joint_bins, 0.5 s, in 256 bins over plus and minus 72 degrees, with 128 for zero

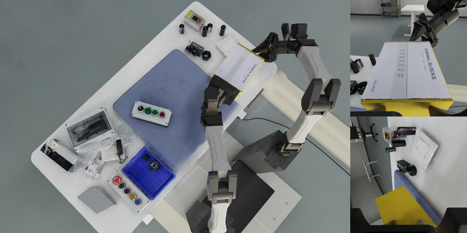R joints -48 114 90 -40 -54 40, 391 -449 169, 77 35 -53, -54 -8 -84, 40. L joints -43 129 106 1 37 14, 386 -244 168, 12 -95 -30, -99 -13 -1, 73. Camera 268 211 1292, 16 -17 -97, -73 -68 0

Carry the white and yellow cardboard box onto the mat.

154 90 75 178 146 166 136 150 107 95 121 156 148 253
